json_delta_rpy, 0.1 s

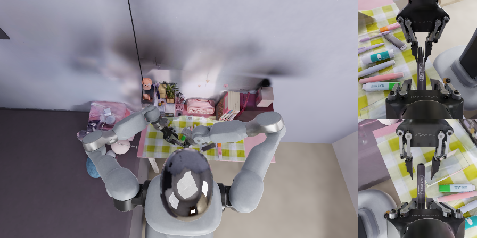R 372 2 116, 15 30 -94, 91 -42 1, 18. L 396 50 115, -24 -52 -82, -91 42 0, 44. Camera -94 15 1361, 47 2 -88, 4 -100 0

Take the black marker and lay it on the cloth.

{"right": {"position": {"x": 1.3, "y": -0.8, "z": 0.3}, "rotation": {"roll": -0.3, "pitch": -0.3, "yaw": 0.2}, "grip": 0.00}, "left": {"position": {"x": -0.6, "y": 0.0, "z": -0.4}, "rotation": {"roll": 0.0, "pitch": 0.0, "yaw": -0.2}, "grip": 0.00}}
